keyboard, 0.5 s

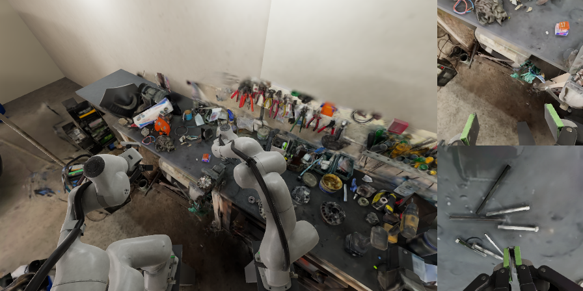R 47 1108 818, 7 99 15, -90 0 44, 9. L -406 753 465, -2 86 50, 100 1 3, 88. Camera 1152, -2 78 63, 100 2 0

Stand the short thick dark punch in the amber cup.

R> d19 r22 s7 k5 e20 j4 x9
